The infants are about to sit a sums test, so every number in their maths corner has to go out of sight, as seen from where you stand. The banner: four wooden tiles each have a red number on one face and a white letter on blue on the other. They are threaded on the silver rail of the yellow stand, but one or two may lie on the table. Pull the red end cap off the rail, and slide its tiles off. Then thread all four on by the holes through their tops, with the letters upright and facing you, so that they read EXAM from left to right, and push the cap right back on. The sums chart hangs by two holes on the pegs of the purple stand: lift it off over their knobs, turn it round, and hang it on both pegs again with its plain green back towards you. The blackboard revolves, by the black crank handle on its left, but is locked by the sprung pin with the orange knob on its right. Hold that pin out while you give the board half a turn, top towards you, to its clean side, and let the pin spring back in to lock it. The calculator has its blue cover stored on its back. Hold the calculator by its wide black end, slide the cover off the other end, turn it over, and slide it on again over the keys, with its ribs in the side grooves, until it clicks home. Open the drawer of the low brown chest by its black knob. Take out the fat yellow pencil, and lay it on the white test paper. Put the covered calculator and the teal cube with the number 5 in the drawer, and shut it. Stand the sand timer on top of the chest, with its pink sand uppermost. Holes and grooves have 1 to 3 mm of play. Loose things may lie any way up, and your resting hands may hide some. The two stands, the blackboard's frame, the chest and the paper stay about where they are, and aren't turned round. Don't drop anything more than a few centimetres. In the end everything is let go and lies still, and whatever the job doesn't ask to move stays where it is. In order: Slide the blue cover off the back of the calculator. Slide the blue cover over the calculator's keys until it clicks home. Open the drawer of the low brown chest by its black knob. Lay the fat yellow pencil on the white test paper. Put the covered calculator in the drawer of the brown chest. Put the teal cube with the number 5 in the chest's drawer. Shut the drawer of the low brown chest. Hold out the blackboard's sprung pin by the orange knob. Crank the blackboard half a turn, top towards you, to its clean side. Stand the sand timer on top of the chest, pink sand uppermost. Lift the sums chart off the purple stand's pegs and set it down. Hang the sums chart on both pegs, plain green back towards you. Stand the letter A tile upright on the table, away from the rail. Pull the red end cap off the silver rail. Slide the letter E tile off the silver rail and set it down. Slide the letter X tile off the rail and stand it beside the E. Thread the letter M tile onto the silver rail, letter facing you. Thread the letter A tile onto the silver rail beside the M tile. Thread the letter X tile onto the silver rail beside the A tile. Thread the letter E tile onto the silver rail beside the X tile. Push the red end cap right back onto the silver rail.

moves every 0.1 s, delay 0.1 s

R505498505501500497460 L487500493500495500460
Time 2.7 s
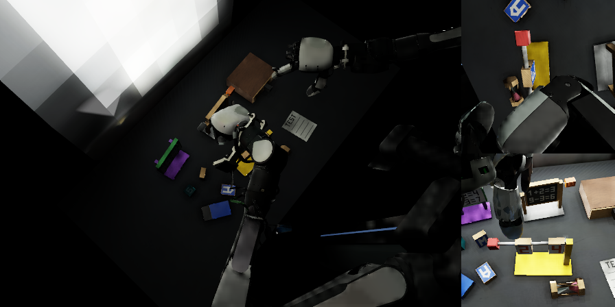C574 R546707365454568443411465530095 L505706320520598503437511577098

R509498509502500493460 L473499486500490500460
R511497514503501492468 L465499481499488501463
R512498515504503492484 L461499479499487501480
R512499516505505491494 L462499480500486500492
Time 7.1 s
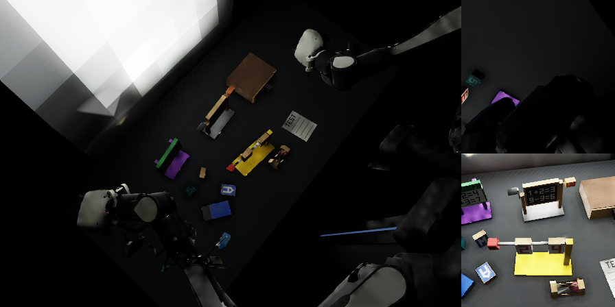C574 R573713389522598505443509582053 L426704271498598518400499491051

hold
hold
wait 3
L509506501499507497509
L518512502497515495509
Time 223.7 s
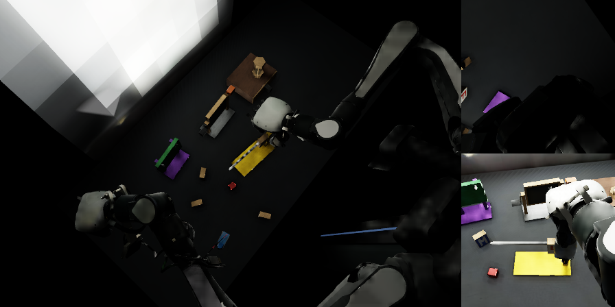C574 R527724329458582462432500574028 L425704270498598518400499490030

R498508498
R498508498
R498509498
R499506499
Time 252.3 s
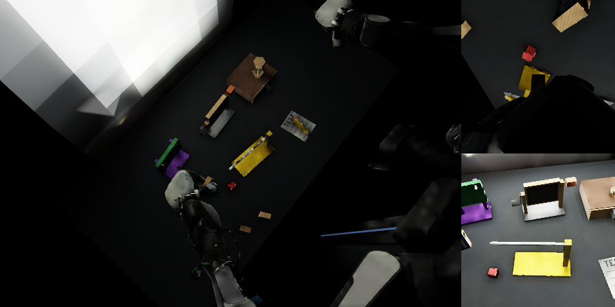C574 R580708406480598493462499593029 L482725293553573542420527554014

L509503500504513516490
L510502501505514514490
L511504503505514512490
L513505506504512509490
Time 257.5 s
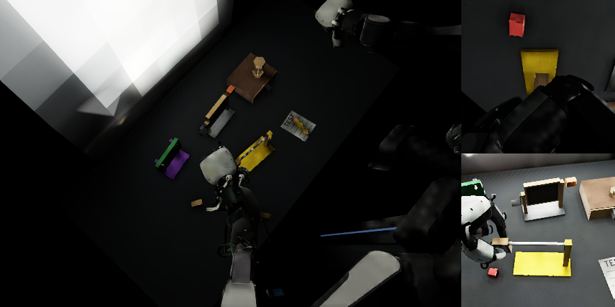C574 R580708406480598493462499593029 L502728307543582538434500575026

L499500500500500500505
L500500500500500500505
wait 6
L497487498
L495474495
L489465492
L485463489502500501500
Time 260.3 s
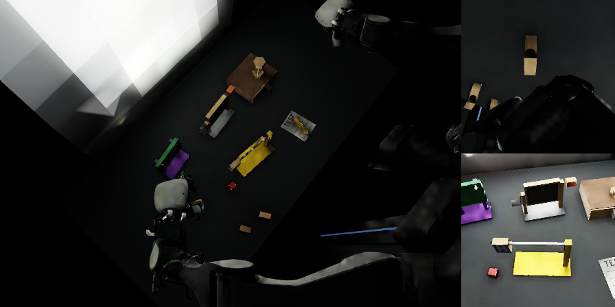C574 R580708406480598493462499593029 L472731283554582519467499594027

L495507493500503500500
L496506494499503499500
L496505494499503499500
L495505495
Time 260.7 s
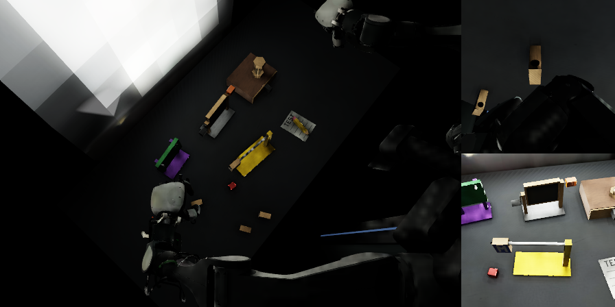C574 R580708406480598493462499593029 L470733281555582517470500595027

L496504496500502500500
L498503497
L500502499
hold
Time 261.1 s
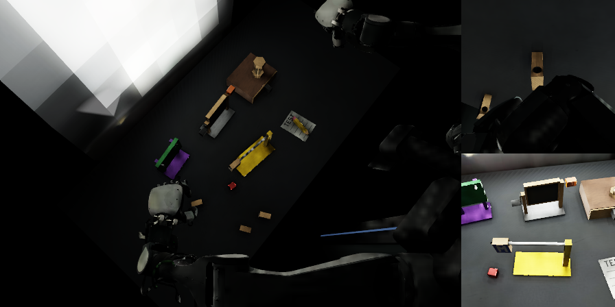C574 R580708406480598493462499593029 L468734280555582516472500596027

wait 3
L500505500500500500506
L500511500500500500506
L501512500500500500505
L502510500500500499505
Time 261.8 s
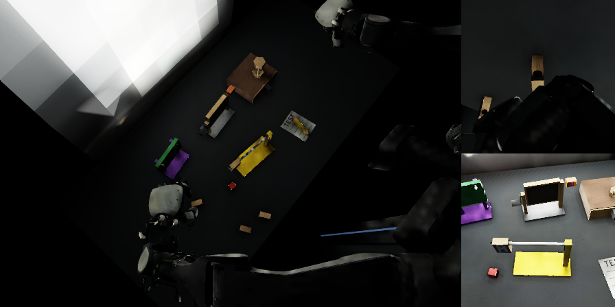C574 R580708406480598493462499593029 L469736280555582516472500596028

L502511500500500500505
L502513500
L503515500
L503514500
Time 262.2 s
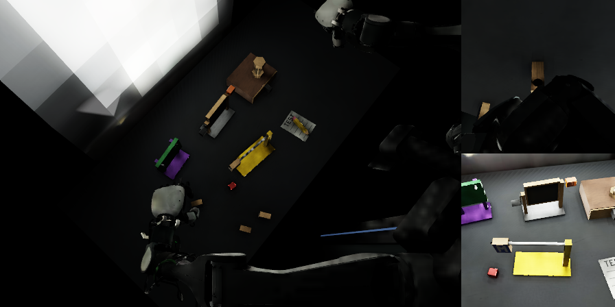C574 R580708406480598493462499593029 L469740280555582516472500596029

L503512501
L502510501
L502508501
L501508501
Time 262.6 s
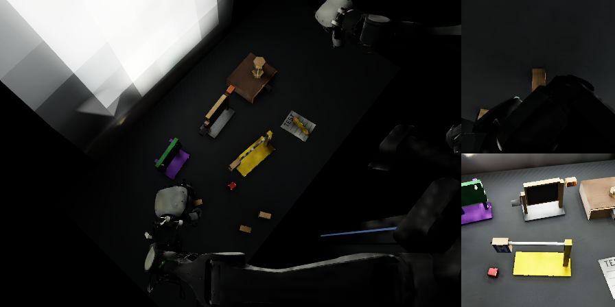C574 R580708406480598493462499593029 L471744280556581516473500596029

L501508501
L501507500
L501504500
hold
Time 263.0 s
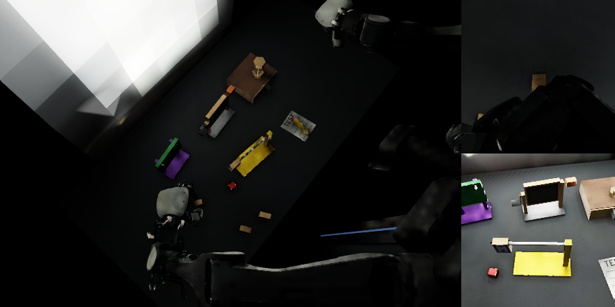C574 R580708406480598493462499593029 L471747280556581516473500596029

hold
hold
L499501500500500500468
L499501500500500500468
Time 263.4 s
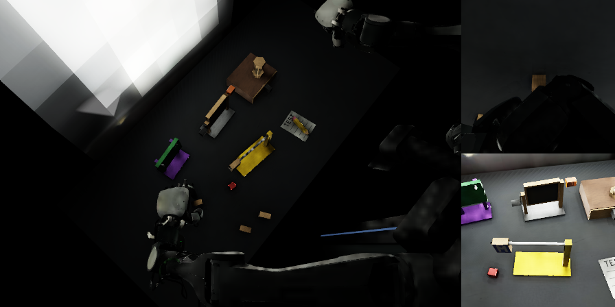C574 R580708406480598493462499593029 L471747280556581516472500596024

L500500500500500500483
L500500500500500500490
L500500500500500500490
L500500500500500500490
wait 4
L500485500
L500470500
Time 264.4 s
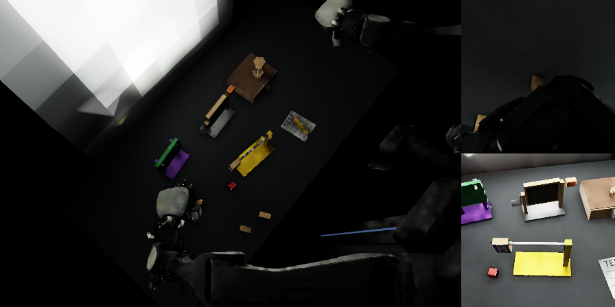C574 R580708406480598493462499593029 L471747280556582516472500596014

L504459505500495501490
L508454512501489502490
L517462518501484501490
L523472521501481500490
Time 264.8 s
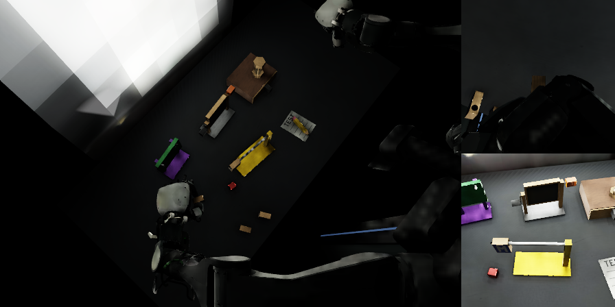C574 R580708406480598493462499593029 L474733284551583522461500592014

L528479522501479498490
L530483521502481497490
L523487516502487497490
L519491514502492497490
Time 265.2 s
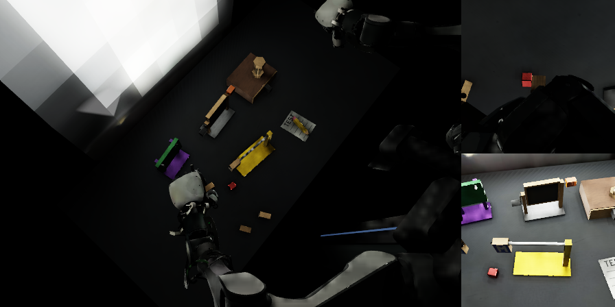C574 R580708406480598493462499593029 L484729291545582534440500580014

L514495513501494498490
L514496513501495498490
L512497509501496498490
L510499508
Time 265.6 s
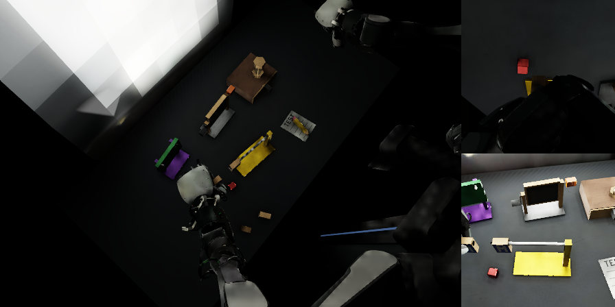C574 R580708406480598493462499593029 L488727295543582537435500576014

L507500507
L507500507
L508501507
L508501506
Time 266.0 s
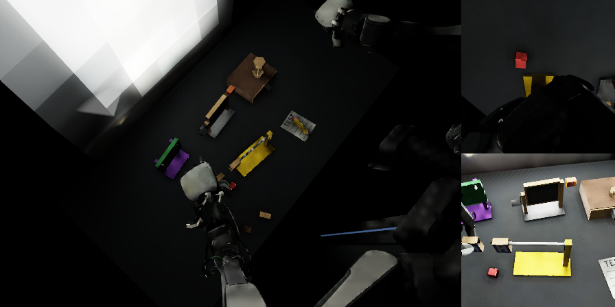C574 R580708406480598493462499593029 L490728297542582538434500575014

L508501506
L506501505
L504500503
L502500502
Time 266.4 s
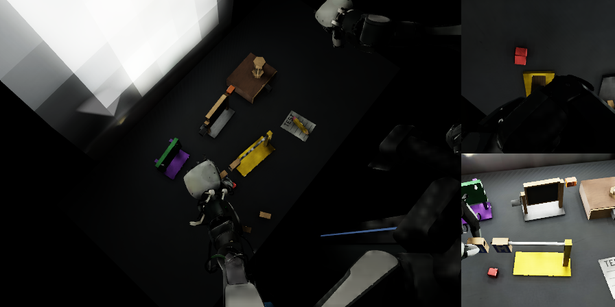C574 R580708406480598493462499593029 L491728298543582538434500575014

hold
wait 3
L502500502
L504500504
L507500506
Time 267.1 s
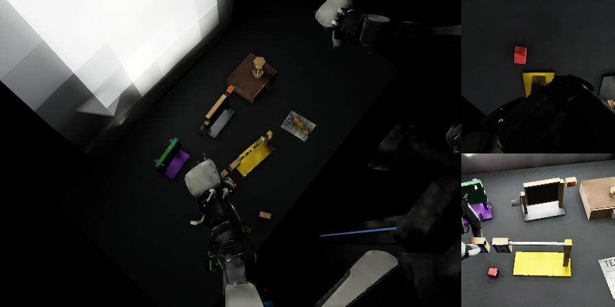C574 R580708406480598493462499593029 L492728299542582538434499575014

L508500506
L506500505
L506499505
L506500505
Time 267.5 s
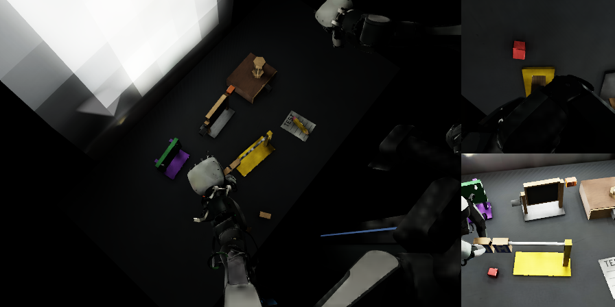C574 R580708406480598493462499593029 L494728301542582538434500575014

L506500505
L504500503
L502500501
hold
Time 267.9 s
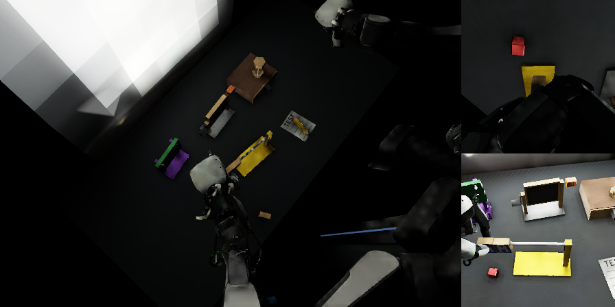C574 R580708406480598493462499593029 L495728302543582538434500575014

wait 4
L505500504
L509500508
L512499510
L509499507
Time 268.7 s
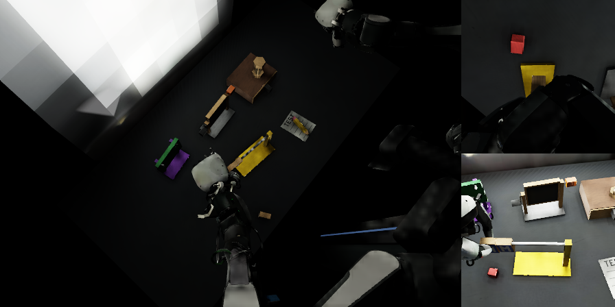C574 R580708406480598493462499593029 L498728304542583538434499575014

L507499506
L505500505
L507499506
L507499506
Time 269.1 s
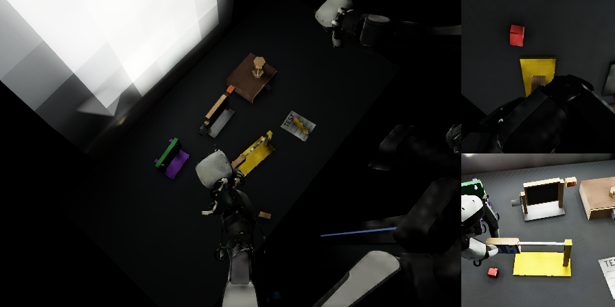C574 R580708406480598493462499593029 L499728305542582538434499575014

L507499507
L506500506
L504500504
L502500501
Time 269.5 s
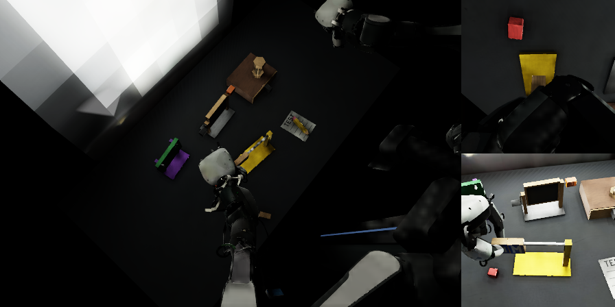C574 R580708406480598493462499593029 L501728307543582538434500575014

hold
hold
L500500500500500500524
L500499500500500500524
L500499500500500500517
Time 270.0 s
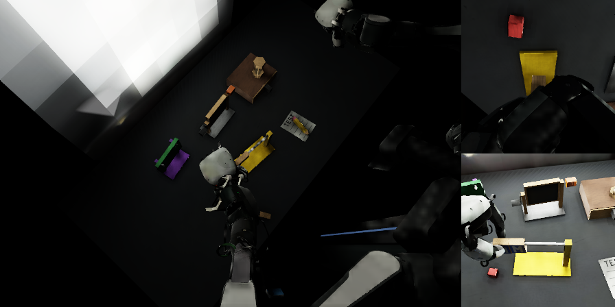C574 R580708406480598493462499593029 L502728307543582538434500575017

L499500500500500500511
L499500500500500500508
L499500500500500501506
L499500500500500501505
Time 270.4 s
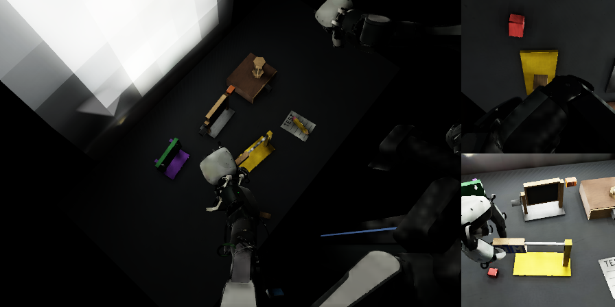C574 R580708406480598493462499593029 L502728307543582538434500575026

L500500500500500500505
L500500500500500500505
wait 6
L497487498
L495474496
L492465492501501500500
L490463489502501501500
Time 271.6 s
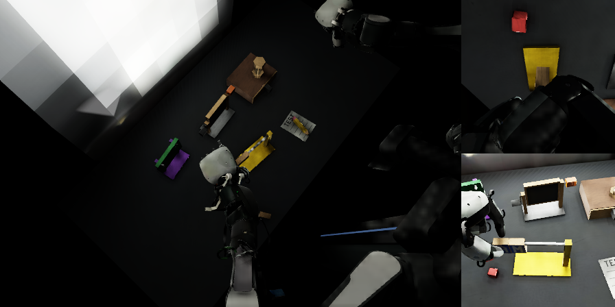C574 R580708406480598493462499593030 L502723307544582536435501576027

L491477481500504503500
L495490477500508504500
L496504471497512507500
L496510469495514508500
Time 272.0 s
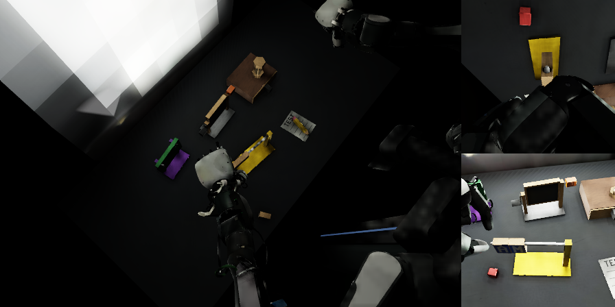C574 R580708406480598493462499593030 L501715301546581535441498581027

L496513469495516506500
L495514469496517505500
L496517469495519504500
L498517471495519502500
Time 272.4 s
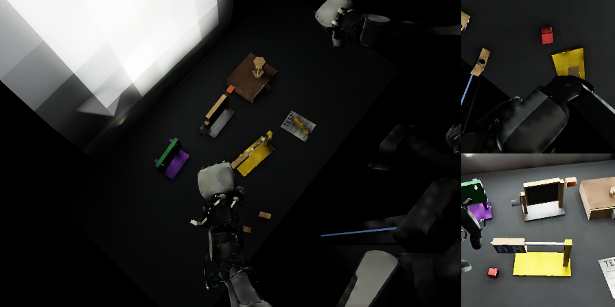C574 R580708406480598493462499593030 L501719290549585522460499592027

L499518473497519501500
L500518473498519499500
L501519472498519498500
L502519472498520498500
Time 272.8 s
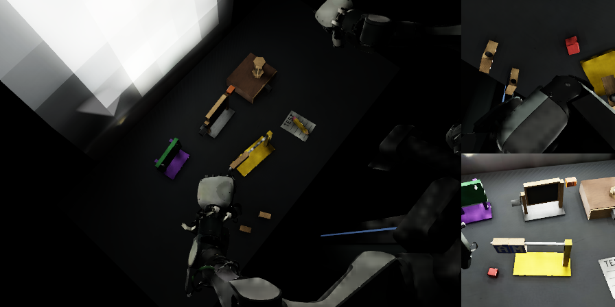C574 R580708406480598493462499593030 L501724280552585507485501599027

L502518474499518498500
L502515478500515497500
L502513482500512497500
L501508489500506498500
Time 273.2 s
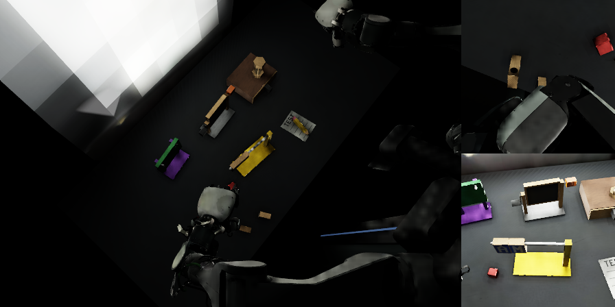C574 R580708406480598493462499593030 L502730271555584494508502600027

L501507492500505499500
L501506491500506499500
L501506491500506499500
L501506492501505499500
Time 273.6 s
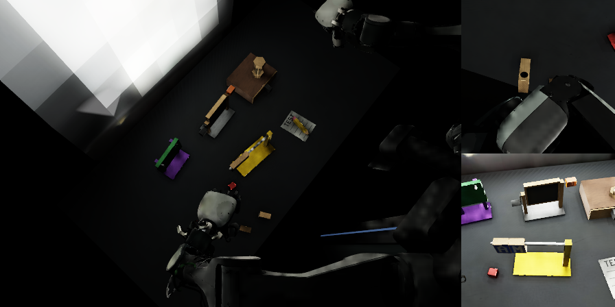C574 R580708406480598493462499593030 L502732268555583490516502599027

L501505493501504499500
L501505493500504498500
L501505492500504498500
L501504494500503499500
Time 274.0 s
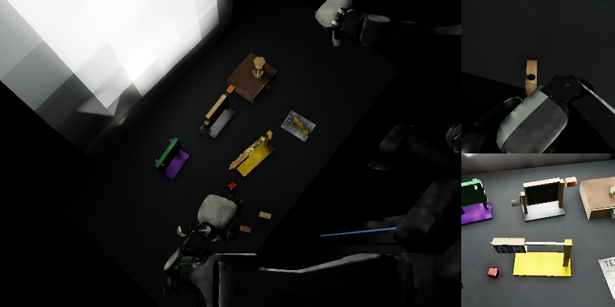C574 R580708406480598493462499593030 L502734265556582487522500597027

L501502497
hold
hold
hold
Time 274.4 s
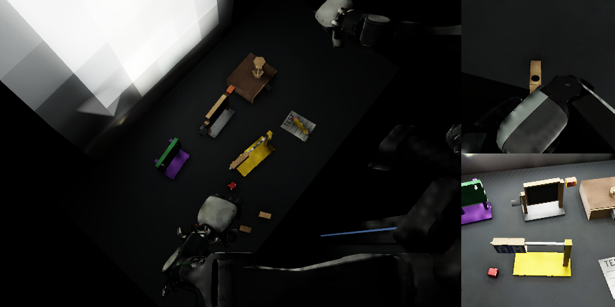C574 R580708406480598493462499593030 L502734264556582486524501597027

L506506496500502500506
L511512493500503500506
L512512492500503499505
L511509494500502499505
L508510496500501499505
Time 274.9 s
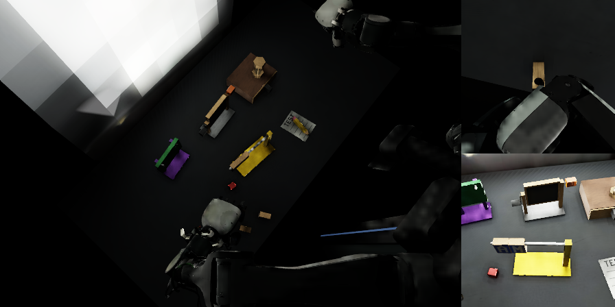C574 R580708406480598493462499593030 L505738262555582484527500596028

L506513498
L505515498
L504514499
L503511499
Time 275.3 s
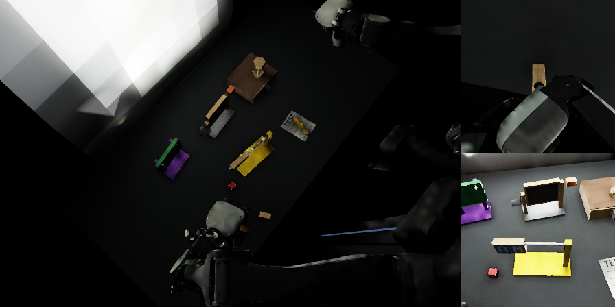C574 R580708406480598493462499593030 L507742261556581484528499596029

L502510499
L502509499
L502509499
L502508499
